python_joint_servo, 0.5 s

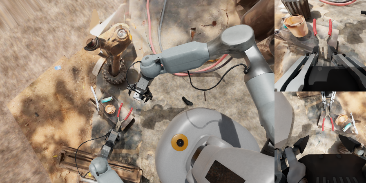R joints 1 47 -59 82 22 -14 -52, 442 -74 238, -7 51 -86, 99 14 0, 92. L joints 33 -60 17 -47 -8 -17 54, 457 128 89, 13 -74 -66, -99 -14 -4, 26. Camera 419 -48 1307, 4 -6 -100, -84 -54 0
right.servo_j([0.019, 0.822, -1.031, 1.423, 0.386, -0.242, -0.902])
right.gripper.move(0.092)
left.servo_j([0.570, -1.040, 0.302, -0.816, -0.138, -0.295, 0.939])
left.gripper.move(0.026)

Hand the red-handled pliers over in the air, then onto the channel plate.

left.servo_j([0.569, -1.040, 0.304, -0.815, -0.135, -0.301, 0.938])
left.gripper.move(0.044)
